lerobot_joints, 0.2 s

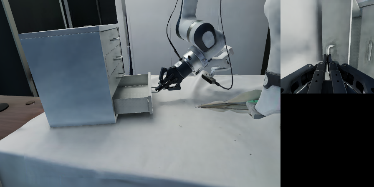R joints 12 16 -36 -157 122 122 -68, 436 -77 59, 74 36 -56, 56 14 82, 7. Camera 269 656 350, 30 -88 -38, -95 -29 -9
{"j1.pos": 11.6, "j2.pos": 16.2, "j3.pos": -36.5, "j4.pos": -157.0, "j5.pos": 122.1, "j6.pos": 122.3, "j7.pos": -67.7, "grip.pos": 8}

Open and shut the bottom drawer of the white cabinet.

{"j1.pos": 13.5, "j2.pos": 18.9, "j3.pos": -33.7, "j4.pos": -151.8, "j5.pos": 125.0, "j6.pos": 124.4, "j7.pos": -64.2, "grip.pos": 0}
